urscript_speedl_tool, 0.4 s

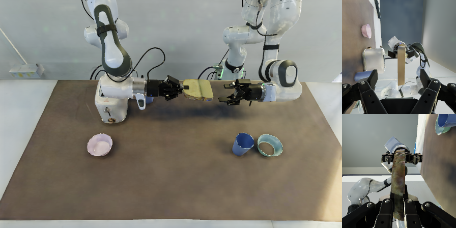R 68 602 554, 100 5 5, -5 100 -1, 13. L 223 621 550, -100 -6 -8, 6 -100 1, 82. Camera 891, 1 82 58, 100 -1 0

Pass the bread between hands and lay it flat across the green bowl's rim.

speedl(in_tool([0.006, 0.003, 0.012, 0.06, 0.00, -0.01]), a=5) # right
rq_move(219) # right
speedl(in_tool([0.000, 0.000, 0.046, 0.00, 0.00, 0.00]), a=5) # left
rq_move(15) # left
